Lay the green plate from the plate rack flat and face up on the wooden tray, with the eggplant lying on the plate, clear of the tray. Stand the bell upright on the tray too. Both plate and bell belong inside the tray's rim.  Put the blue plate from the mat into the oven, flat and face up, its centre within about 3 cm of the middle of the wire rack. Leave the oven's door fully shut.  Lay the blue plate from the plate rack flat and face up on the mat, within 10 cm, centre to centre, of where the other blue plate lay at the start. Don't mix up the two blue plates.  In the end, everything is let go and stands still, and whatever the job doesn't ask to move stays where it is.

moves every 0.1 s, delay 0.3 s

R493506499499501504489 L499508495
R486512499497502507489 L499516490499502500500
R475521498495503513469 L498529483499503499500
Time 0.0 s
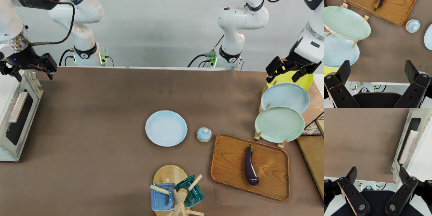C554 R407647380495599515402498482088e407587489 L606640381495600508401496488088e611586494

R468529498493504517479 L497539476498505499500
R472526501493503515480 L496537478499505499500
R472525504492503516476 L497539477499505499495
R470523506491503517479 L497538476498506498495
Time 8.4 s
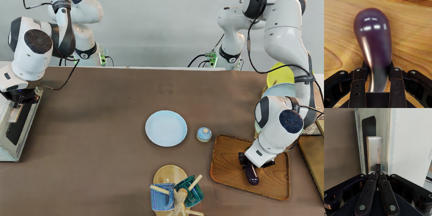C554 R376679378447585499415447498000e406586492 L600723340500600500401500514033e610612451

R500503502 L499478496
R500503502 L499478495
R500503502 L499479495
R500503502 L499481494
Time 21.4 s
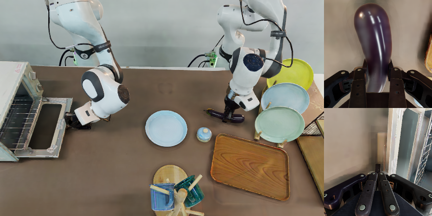C554 R410722380427568498432427497000e420599465 L585720397500600500475500403031e607587492

R496497493499501505500 L495509499
R496497493499501505500 L495509499
R496497492499501504500 L495508498
R497495492500501504500 L495507499
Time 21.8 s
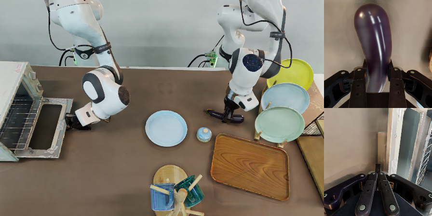C554 R410723381426567498433426498000e420600464 L585722398500600500475500403031e606587492

R497493492500501504500 L495507499
R497493492500501504500 L495507499
R497493492500501504500 L495507499
R497493492500501504500 L495507499
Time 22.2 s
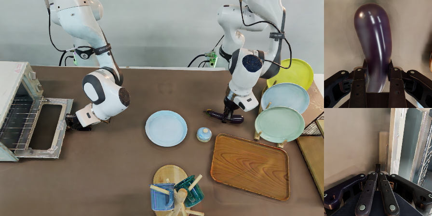C554 R410725381426567498433426498000e421601463 L585722398500600500475499403031e606587491

R497493492500501504500 L495507499
R497493493500501504500 L495507499
R497493494500501503500 L496506499
R497494496 L496504499
R497494498 L497504499
R497495500 L497504499
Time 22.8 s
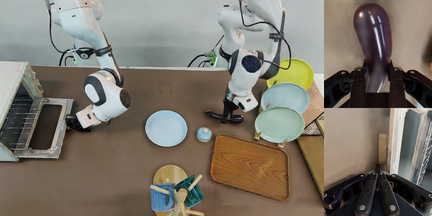C554 R410724379424565499435424498000e421602462 L585723398499600500476499403031e606587491

R497495500 L497504499
R497496501 L497504499
R497496501 L497504499
R497496501 L497504499
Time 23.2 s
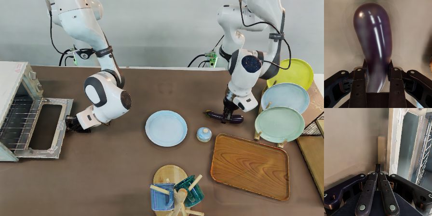C554 R410724379424565499435424499000e422602461 L585723398499600500476499403031e606587490

R497496501 L497504499
R497496501 L497504499
R497496501 L497504499
R497497501 L497504499
R497497501 L497504499
R497497501 L497504499
R497497501 L497504499
R497497501 L497504499501501499531
R497497501 L497504499501501499531
R497497501 L497504499501501499531
R497497501 L497503498501501499523
R497497501 L500498497500500500510
